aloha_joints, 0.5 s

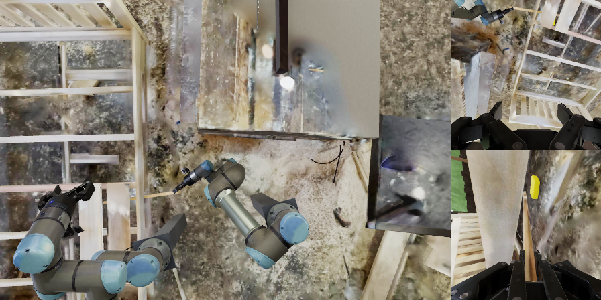R joints 116 47 36 -183 -26 -167, 240 235 -622, -33 84 -43, 15 -41 -90, 18. L joints 73 -127 111 -104 -81 -14, 372 374 441, 52 1 -86, -2 100 1, 88. Camera 293 -75 1390, 6 -4 -100, -26 -97 2
[1.280, -2.223, 1.936, -1.811, -1.417, -0.252, 1.00, 2.033, 0.822, 0.621, -3.193, -0.451, -2.921, 0.20]

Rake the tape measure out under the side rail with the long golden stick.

[1.280, -2.223, 1.936, -1.811, -1.417, -0.252, 1.00, 2.069, 0.907, 0.376, -3.115, -0.476, -2.828, 0.00]
